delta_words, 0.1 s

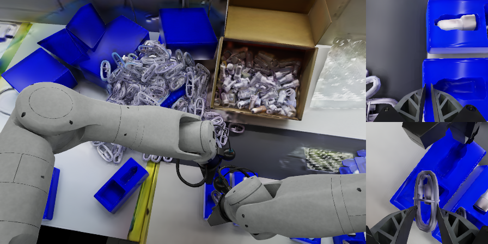R 116 755 105, -9 98 15, 83 0 55, 28. L 114 797 227, 34 94 -3, -7 -1 -100, 9. Camera 838, 0 90 45, 100 0 0

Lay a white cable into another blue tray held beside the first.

R left 1 down 5 close 12 L right 1 down 2 tipaway 0 close 9
